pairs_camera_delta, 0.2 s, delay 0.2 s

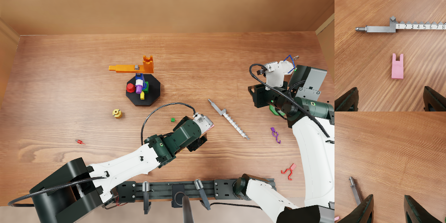R 309 -83 647, -17 -37 91, 97 -24 8, 30. L 118 64 698, 59 -23 77, 62 74 -25, 65. Camera 785, -1 -32 -95

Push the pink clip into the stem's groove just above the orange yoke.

R: rotation rx=-0.1 ry=+0.0 rz=+0.0 grip=+1 | L: position x=+3 y=+19 z=+35 rotation rx=-2.2 ry=-2.3 rz=+3.9 grip=+1
